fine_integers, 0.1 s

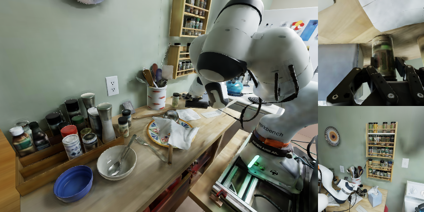R 490 -156 65, 50 -53 -69, 73 68 0, 46. Camera 19 633 469, 63 -62 -47, -68 -73 6
49049,-15620,6472,9435,21660,-4081,4643

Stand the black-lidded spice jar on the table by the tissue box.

50018,-15363,6227,9169,21720,-4015,630
